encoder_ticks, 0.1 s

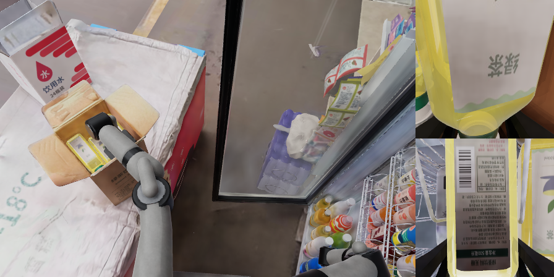R joints -52 50 -119 -69 29 68 -17, 125 -581 -11, -38 -79 -48, 90 -44 1, 58. L joints -83 -13 115 -51 -95 80 -32, 500 317 206, 29 -23 -93, 67 -64 37, 47. Camera 32 31 1178, 48 2 -87, 6 -100 1
1457,2618,695,1262,2373,2818,1851,58,1102,1905,3360,1466,961,2954,1679,47

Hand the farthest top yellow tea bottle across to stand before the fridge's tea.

1457,2618,695,1262,2373,2818,1851,23,1110,1906,3354,1463,967,2958,1694,43
